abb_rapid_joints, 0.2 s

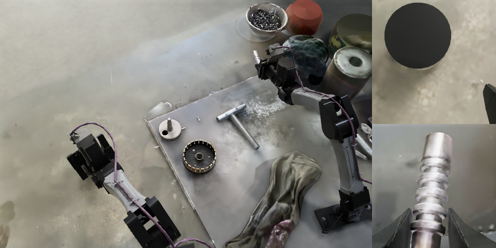R joints 8 139 98 30 1 1, 670 -237 102, 97 12 -19, 12 -99 -1, 27. L joints 25 86 57 -9 -1 0, 375 511 134, 71 35 -61, 44 -90 -1, 86. Camera -193 311 1219, 50 -13 -86, -24 -97 0
T_ROB_R: MoveAbsJ [8.5,139.0,98.3,29.7,1.3,0.7], vmax, fine, tool0;
T_ROB_R: g_MoveTo 27.0;
T_ROB_L: MoveAbsJ [25.2,85.8,57.4,-9.5,-1.2,-0.3], vmax, fine, tool0;
T_ROB_L: g_MoveTo 86.5;

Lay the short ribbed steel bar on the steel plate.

T_ROB_R: MoveAbsJ [8.0,133.2,86.1,32.8,-1.1,-0.1], vmax, fine, tool0;
T_ROB_R: g_MoveTo 0.0;
T_ROB_L: g_MoveTo 86.7;
